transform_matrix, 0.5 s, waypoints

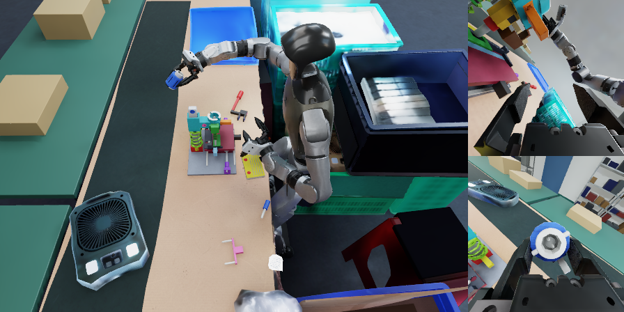R 431 -199 214, 84 45 -32, 53 -79 29, 46. L 163 -42 122, 42 -88 22, -54 -5 84, 69. Camera 260 737 948, -3 -61 -79, -100 5 0
right matrix: 0.121 0.535 0.836 0.431 0.416 -0.792 0.446 -0.199 0.901 0.294 -0.318 0.214; gripper: 0.046
left matrix: 0.728 -0.540 0.423 0.163 0.472 -0.053 -0.880 -0.042 0.497 0.840 0.216 0.122; gripper: 0.069

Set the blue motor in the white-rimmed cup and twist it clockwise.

right matrix: -0.452 0.623 0.638 0.390 0.426 -0.478 0.768 -0.097 0.784 0.619 -0.049 0.290; gripper: 0.001
left matrix: 0.728 -0.541 0.422 0.163 0.472 -0.052 -0.880 -0.042 0.498 0.840 0.217 0.122; gripper: 0.070
